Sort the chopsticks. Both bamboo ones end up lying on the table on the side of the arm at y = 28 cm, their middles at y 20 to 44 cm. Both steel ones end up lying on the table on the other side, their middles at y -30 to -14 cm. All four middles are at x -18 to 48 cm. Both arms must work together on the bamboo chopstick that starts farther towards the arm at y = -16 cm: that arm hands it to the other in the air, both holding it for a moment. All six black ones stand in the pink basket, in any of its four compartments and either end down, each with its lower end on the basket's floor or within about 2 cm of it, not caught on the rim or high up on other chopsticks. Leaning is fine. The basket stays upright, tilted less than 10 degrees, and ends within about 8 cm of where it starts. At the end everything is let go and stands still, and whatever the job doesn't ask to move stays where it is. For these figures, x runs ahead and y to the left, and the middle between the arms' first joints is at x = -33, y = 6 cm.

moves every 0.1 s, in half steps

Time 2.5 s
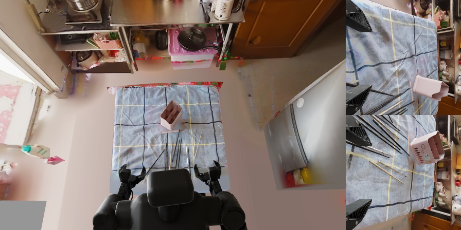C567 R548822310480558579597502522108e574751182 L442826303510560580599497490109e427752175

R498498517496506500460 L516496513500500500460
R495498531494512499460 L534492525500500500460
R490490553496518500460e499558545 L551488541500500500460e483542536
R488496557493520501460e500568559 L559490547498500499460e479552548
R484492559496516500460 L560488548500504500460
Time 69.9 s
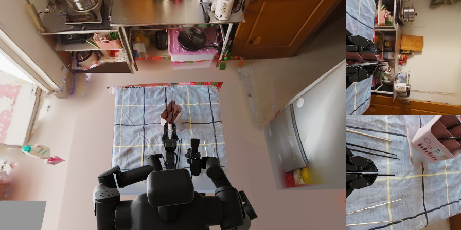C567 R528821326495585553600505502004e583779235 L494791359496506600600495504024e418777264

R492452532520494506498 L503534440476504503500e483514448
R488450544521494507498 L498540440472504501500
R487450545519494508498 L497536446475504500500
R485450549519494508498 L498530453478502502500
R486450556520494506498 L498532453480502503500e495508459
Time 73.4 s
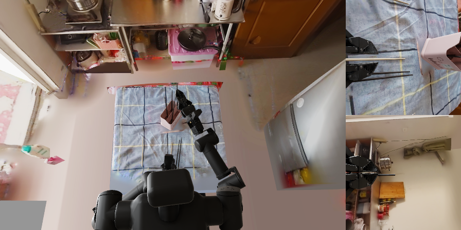C567 R504768402451482585585511551004e572778269 L495833313504577564600500494020e420782229

R500576491e492502498
R499582488e491502500 Le511502488
R498576490 Le512502486
R499572493
R498574492
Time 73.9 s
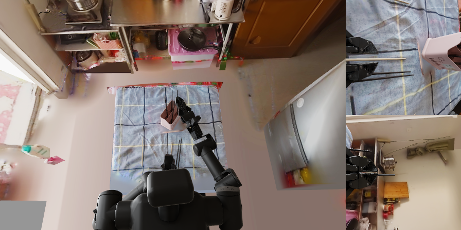C567 R504786399451482585585511551004e568779269 L495833312504577564600500494020e421783227

R499558493
R498540495
R499526497e499494518
R500518500500500500523e507492517
R500508500501500498523
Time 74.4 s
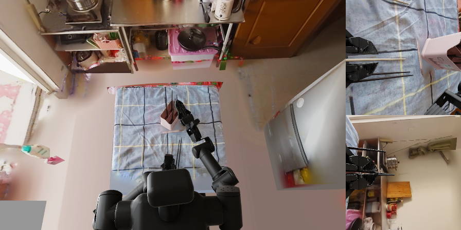C567 R504794399451483586585512551012e566779271 L494833313504577564600500494020e421783227

R500500500500500500519 Le510502490
R501500498500500500508 Le511502488
R508484486496500498500
R516468475493500496500e574492476
R517462468493498496500e580488473
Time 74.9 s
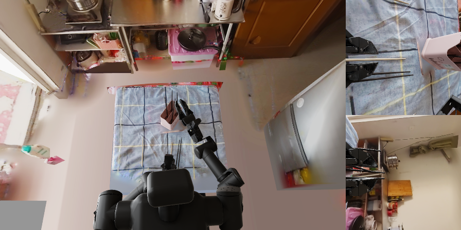C567 R506790397452486586586512550025e573778269 L494833313504577564600500494020e422783226

R508470468494496494500
R507476474
R509480480496500498500
R507484483
R506486485496500498500
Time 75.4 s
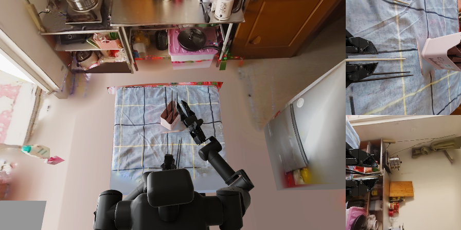C567 R508784392451490586586512550025e583776265 L494833313504577564600500494020e422783226

R506492489
R507490490
R507492490496500498500
R507492490
R504492493
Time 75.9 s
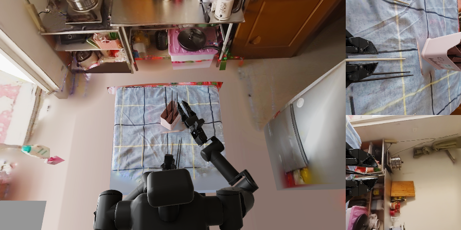C567 R509781390450492587586511550025e587774263 L494833313504577564600500494020e422783226

R502500496
R502504496
R503504499
R503504499
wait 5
L501508523
L502518547
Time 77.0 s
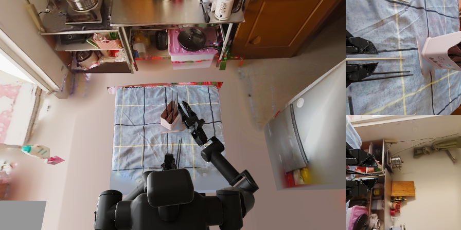C567 R509781389450493587586512550025e588774263 L495835315504577564600500493020e423783227

L500526555
L500532546
L498528524
L496522512
L498516504
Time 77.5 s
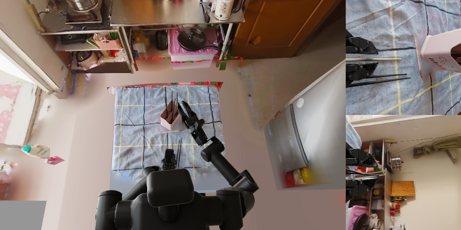C567 R509781389451493587586512550025e588774263 L495841322504577564600500494020e425784232

L499510502
L499504502500498500487
L499500502500498500487
L499502502500498500483e491498513
L499502502500500500491e490498515
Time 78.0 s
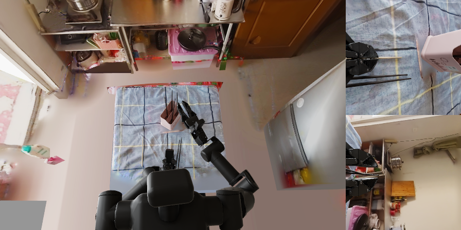C567 R509781389451493587586512550025e588774263 L495842322504577564600500495004e425784232

L499456502
L498412499
L502428505
L502472508
hold
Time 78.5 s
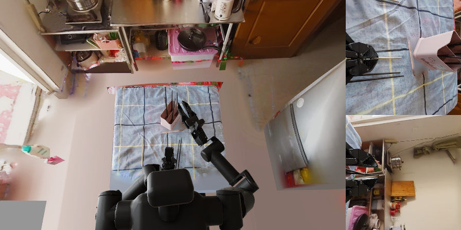C567 R509781389450493587586512550025e588774263 L495831322504577564600500494004e425784233

hold
hold
hold
hold
hold
R506506485492502498500 L477500501
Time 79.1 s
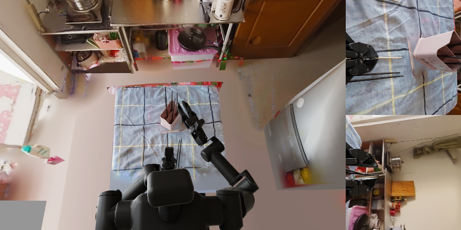C567 R510782389451494587586512550025e588774263 L494831322504577564600500494004e423784234

R512510473487506495500 L452500501
R512514461483508493500 L433498503
R508520456480508494500 L428498500
R506520455479506493500 L424498502
R503512470486504497500 L449500502e472486480
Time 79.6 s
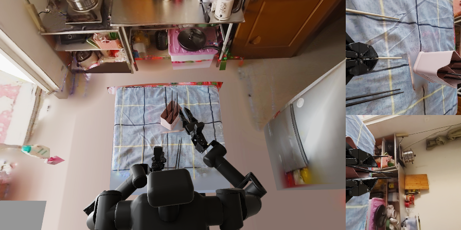C567 R513787380457511590590515542025e596771257 L478830323504577564600500494004e411779231

R502510471487504495500 L450500500e473486479
R501524464480506494500 L440502497
R500522457480508494500 L421502503
R500514470488506496500 L449500502
R497516471487504495508 L450502500
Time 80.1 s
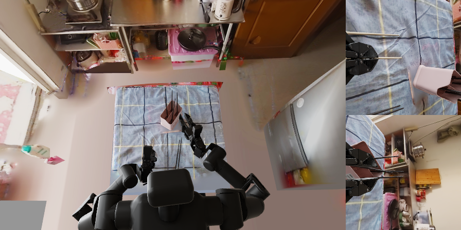C567 R513792372463525589593516534026e598770255 L465831324504577564600500494004e401773227

R498524465480506494508 L440506497
R496524461480508494506e491508486 L422508501
R495514475488504496500e490510488 L448504499
R493516471486504497500 L450510500
R497526467480508494500 L442516498e474472481
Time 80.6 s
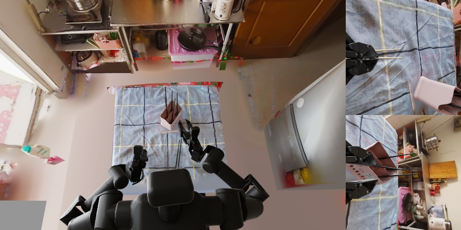C567 R514799364470541586595516526032e597771253 L451832324505577564600499494004e391765224

R492528460480508494500 L423522500e470466479
R491534454476510494500 L430530499
R488544446470512493500 L437538498
R487524466480506494500 L463528496
R487522470482506495500 L480520496
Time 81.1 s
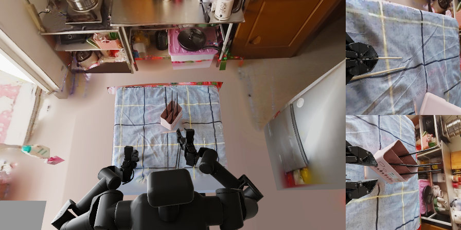C567 R513809353480561577598514514032e591775253 L437839325504577564600500494004e387760221

R490536459474510493500 L489518499
R488526471482506495500 L492516498
R489528474482508495500 L497508496500498500514
R494544460473512490500 L502502496500498500514
R488530471480506494500 L502502496500500500511
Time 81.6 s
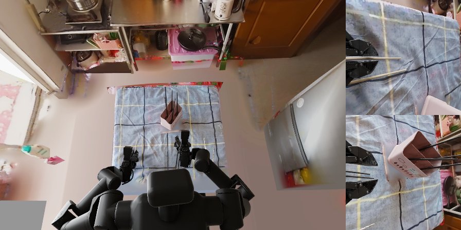C567 R511818344491576564599510503032e581779254 L436841325503576564600500495014e387760221

R489530474482506495500e453518495 L502500496
R493542467475510491500e444520495 L502498496
R489536469480508496500
R493524483488506498500 L500478500
R499520486488506496500 L500464500
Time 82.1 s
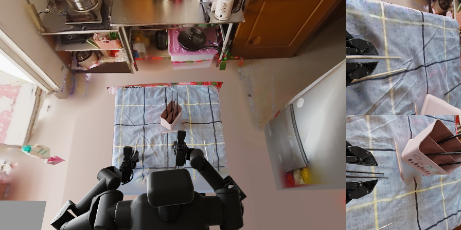C567 R510827337498586551600505496032e573782253 L436838324503577564600500495016e386759221

R496520486488504496500 L499460502
R496516491490504497500 L500468500
R497512494493502496500 L498474499
R497508496495502497500e505496516 L500478500
R497504496e509494516 L498484499
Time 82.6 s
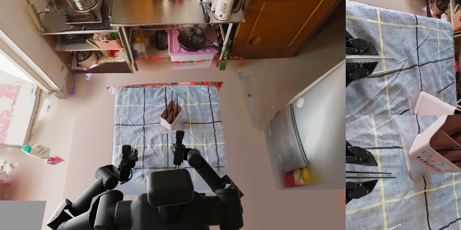C567 R509831334501590544600502492032e570783255 L436831324503576564600500495016e384756221

L500492500
R499504497496500498500 L498498499
R500508496495502497500
R498510495495502497500
R497508496496502500500e505496516
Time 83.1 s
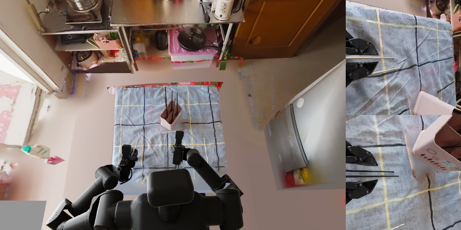C567 R510833333503591541600501491032e570782256 L436830325503576564600500495016e383756221

Re509494516
R502498505
R499496502
R499496502
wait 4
R500510516
R502520530
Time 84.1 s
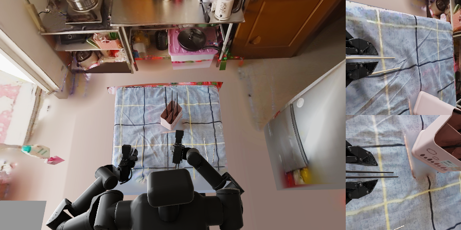C567 R510835335503591540600501491032e571782259 L436830324503576564600500495016e383756221

R504528531501502498500
R501532523
R499530511e503496515
R501526503e508494511
R502516501
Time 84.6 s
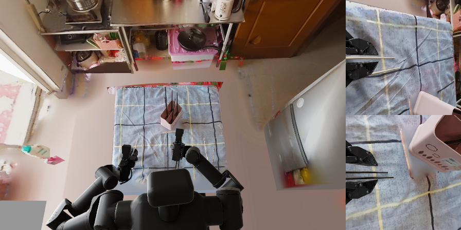C567 R510841338504591541599500490032e571781262 L436830324503576564600500495016e383756221

R501512498
R500504500500500500477
R500502500498500499477
R500502500498500499474
R500500500500500500485
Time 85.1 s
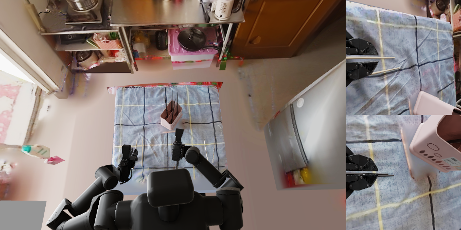C567 R510842339504591540599500490009e572780263 L436830324503576564600500495016e383756221

R501456498500500500493e511494513
R501410498500500500493e542472550
R500428509504500500493
R506472514505498496493e509492514
Re487510486
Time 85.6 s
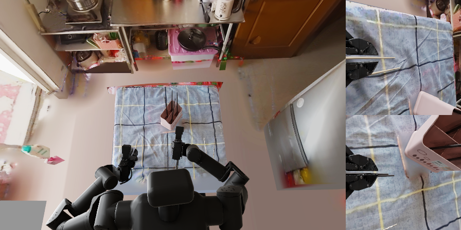C567 R510830338504591541599500490009e578776270 L436830324503576564600500495016e383756221

Re485512481
Re485514481
Re485514481
R500484504509496500493
R499466511517494502493
R496440520527490505493
R496422529533490506493
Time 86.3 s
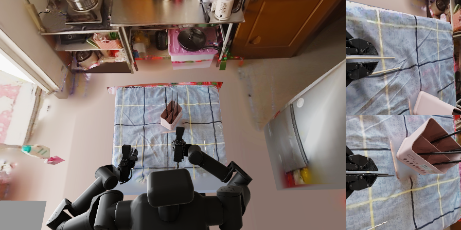C567 R510821343501584554600502495009e582774270 L436830324503576564600500495016e383756221

R493412542535490507493
R490412552535488507493
R494408567537488506493
R494406574538488505493
R494406574536490505493e510488510
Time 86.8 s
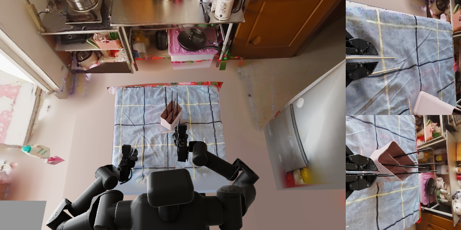C567 R508799358490563577600507507009e589770272 L436830324503576564600500495016e383756221

R494404574536490505493e509490509
R494406574537490506493
R494410574537488506493
R495416572536490505493
R499424574536490505493
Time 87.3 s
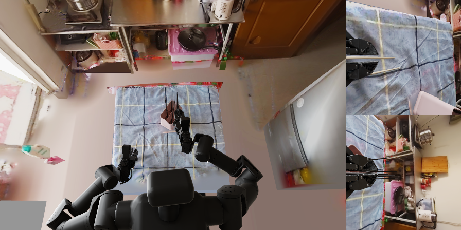C567 R506777377479534592598508520009e591767275 L436830324503576564600500495016e383756221

R496434571536490505493
R499444570534490505493
R495456561534490505493
R499460556536490505493e484512496
R494474545534490505493e477520492
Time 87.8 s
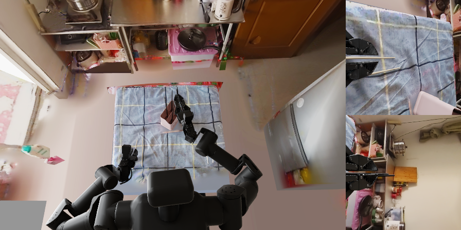C567 R504762392468501595595504532009e590766277 L436830324503576564600500495016e383756221

R500486538533492506493
R499496531531490505493
R498504524529490504493
R499510515521494502493
R499514511512496502493
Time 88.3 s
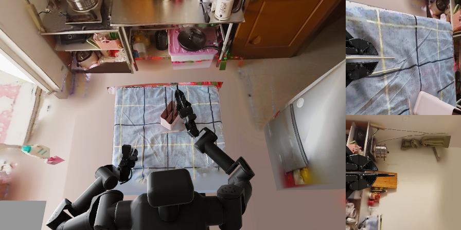C567 R504761399462476589592499539009e583770277 L436830324503576564600500495016e383756221

R500534504506498501493
R501558498
R498578495
R499582493
R499580493
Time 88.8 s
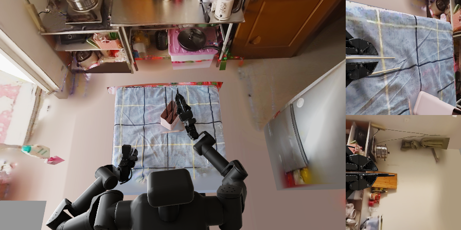C567 R505775399461474588592498539009e575774276 L436830324503576564600500495016e383756221

R499580493e450520491
R498580495e443516497
R504564497
R501544498
R500528500
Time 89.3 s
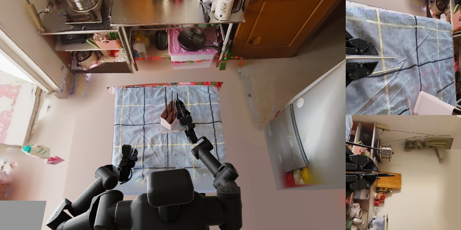C567 R505790397461475589592498540009e566776276 L436830324503576564600500495016e383756221

R498514499502500501518
R500504500502500501518
R497496501500498500516
R499494502499500502507e511494508
R511476479494500499500e576492482
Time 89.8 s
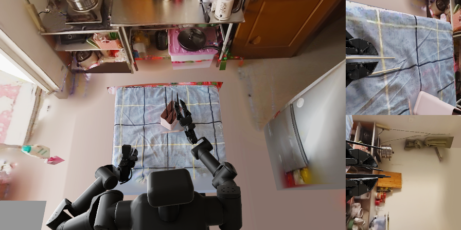C567 R506791397462475589592499539025e567776276 L436830324503576564600500495016e383756221

R519456456488498493500
R533458438486496492500
R534472432485496494500
R536480437485498494500
R536484437488498493500
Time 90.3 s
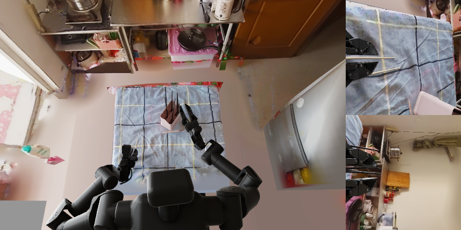C567 R514783384460489591592499540025e594769266 L436830324503576564600500495016e383756221

R537490440488498493500
R533498447487500495500e556470460
R524496460490500497500e538478468
R518498467492500498500
R515500472495500497500
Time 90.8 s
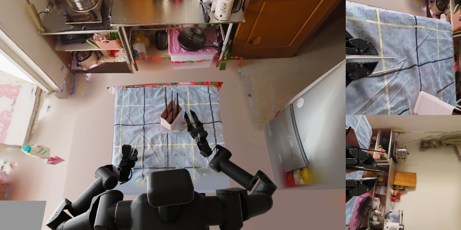C567 R521781374460498592592498540025e606762259 L436830324503576564600500495016e383756221

R511502476495500497500
R510504481
R509500484496500498500
R508500486
R506498485497500501500
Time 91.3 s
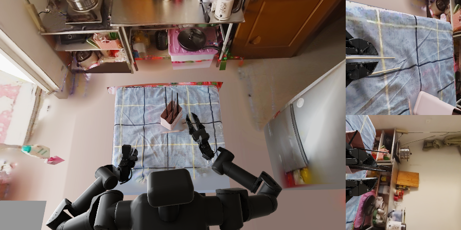C567 R523782370460502592592498540025e610758257 L436830324503576564600500495016e383756221

R507500483496500500500
R505500487
R503500495
hold
hold
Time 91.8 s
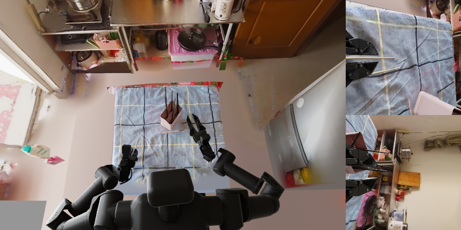C567 R524782368460504592592498540025e611757256 L436830324503576564600500495016e383756221

hold
hold
hold
hold
hold
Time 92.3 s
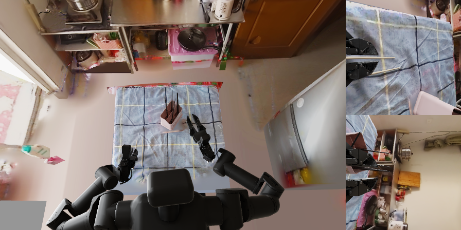C567 R524782368460504592592499540025e611757256 L436830324503576564600500495016e383756221

hold
hold
hold
hold
hold
